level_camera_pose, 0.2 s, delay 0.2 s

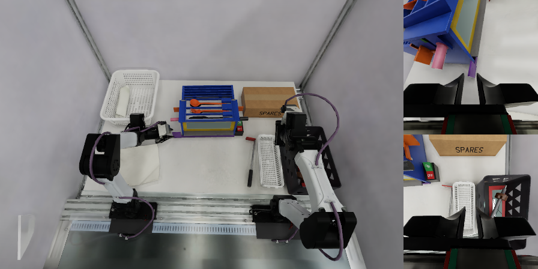R 338 783 445, 14 71 69, 99 -12 -8, 25. L -154 896 537, 87 37 32, 19 34 -92, 30. Camera 960, 0 86 51, 100 0 0
R584696361514571569599488492025 L462724384587537532519534408030

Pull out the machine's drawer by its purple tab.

R585696361514571569599488492025 L463727386585539534522533408030
